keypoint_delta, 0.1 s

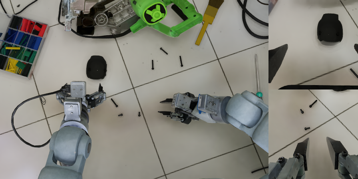R 87 1250 232, -69 71 16, 21 -2 98, 30. L -158 1226 302, 0 70 71, 100 0 0, 101. Camera 1330, 0 97 23, 100 0 0

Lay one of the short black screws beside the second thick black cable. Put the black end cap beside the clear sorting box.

R480516505506502488497503480 L509516527505505491505505498
